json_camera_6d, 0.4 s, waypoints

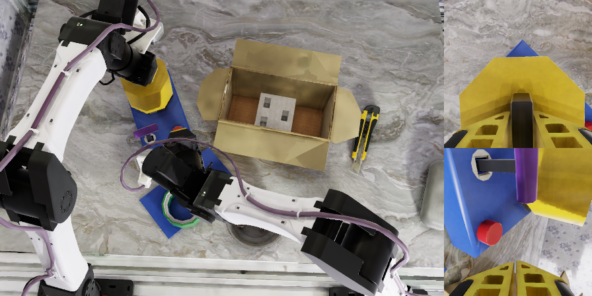R -88 -25 888, -20 -59 79, -15 -77 -62, 0. L -170 -165 892, 15 3 99, 91 39 -15, 14. Camera 935, -2 -35 -94
{"right": {"position": [-0.088, -0.025, 0.888], "rotation": [-0.968, 0.240, -0.065, -0.151, -0.774, -0.616], "gripper": 0.000}, "left": {"position": [-0.170, -0.165, 0.892], "rotation": [0.386, -0.922, -0.032, 0.910, 0.386, -0.151], "gripper": 0.014}}

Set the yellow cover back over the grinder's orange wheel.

{"right": {"position": [-0.088, -0.025, 0.888], "rotation": [-0.969, 0.240, -0.066, -0.149, -0.773, -0.617], "gripper": 0.000}, "left": {"position": [-0.168, -0.168, 0.884], "rotation": [0.379, -0.919, -0.112, 0.907, 0.393, -0.154], "gripper": 0.000}}
